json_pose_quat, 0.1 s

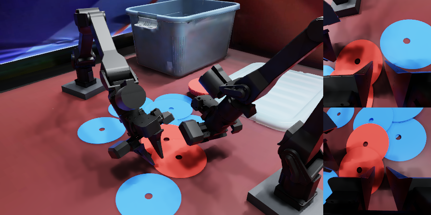R 8 -157 38, -1 53 -85, 97 -21 -14, 26. L -130 -121 33, 13 -57 -81, -98 6 -20, 26. Camera -516 -527 499, 62 62 -49, 71 -71 0
{"right": {"position": [0.008, -0.157, 0.038], "rotation": [0.218, -0.760, -0.590, -0.165], "gripper": 0.026}, "left": {"position": [-0.130, -0.121, 0.033], "rotation": [0.147, 0.629, -0.715, 0.268], "gripper": 0.026}}

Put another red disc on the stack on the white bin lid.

{"right": {"position": [0.008, -0.158, 0.033], "rotation": [0.217, -0.760, -0.590, -0.166]}, "left": {"position": [-0.130, -0.121, 0.029], "rotation": [0.148, 0.630, -0.714, 0.267]}}
